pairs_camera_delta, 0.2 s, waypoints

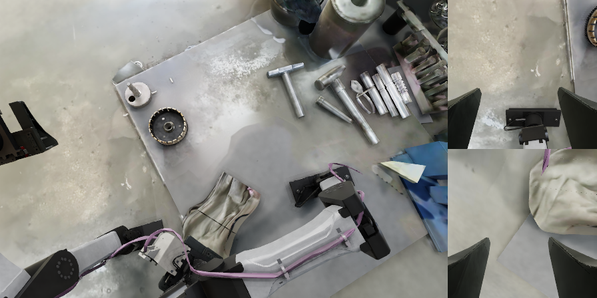R -71 314 552, -42 29 86, 49 -73 48, 66. L -423 -7 485, -13 -26 96, 96 -28 5, 87. Camera 784, 0 -18 -98

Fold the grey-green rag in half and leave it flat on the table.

done
